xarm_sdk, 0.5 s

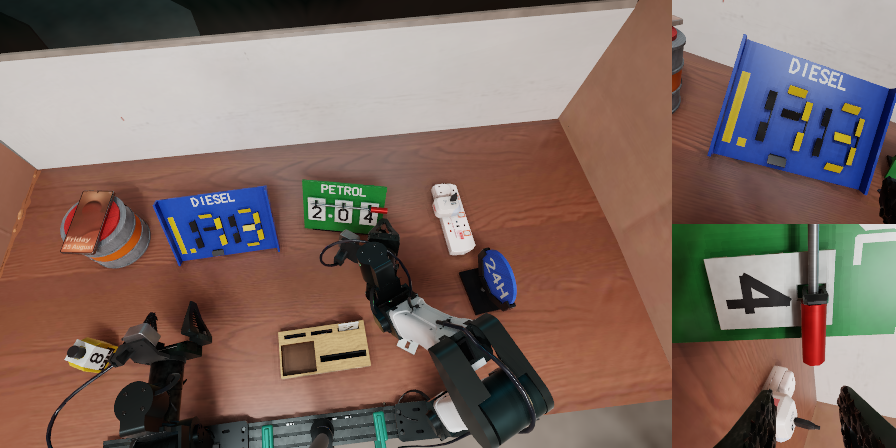R 402 -183 119, 91 -22 -36, 35 -7 93, 31. L 240 269 173, 99 3 -10, 6 -94 32, 95. Camera 49 -50 878, 45 -3 -89, -10 -99 -2
right.set_servo_cartesian([401.5, -182.6, 119.4, 110.9, 0.7, 76.8])
right.set_gripper_position(276)
left.set_servo_cartesian([240.4, 269.1, 172.7, 107.5, -70.3, 75.3])
left.set_gripper_position(846)

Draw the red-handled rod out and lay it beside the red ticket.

right.set_servo_cartesian([409.2, -180.9, 126.9, 109.7, -0.2, 76.9])
right.set_gripper_position(270)
left.set_servo_cartesian([240.4, 269.1, 172.8, 107.5, -70.3, 75.4])
